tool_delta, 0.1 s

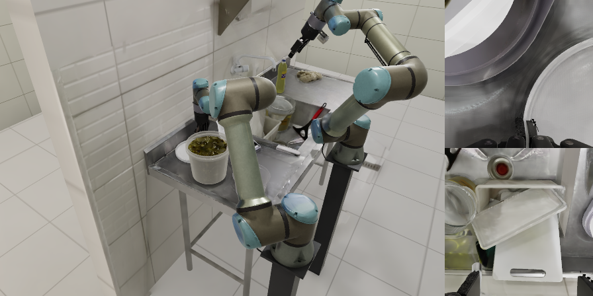R 345 532 1515, -38 88 28, -57 2 -82, 88. L -100 927 1369, 0 100 0, -41 0 -91, 4. Camera 951, 0 58 81, 100 0 0

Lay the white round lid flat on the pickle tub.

R500500500500500500501 L501498490500500500496
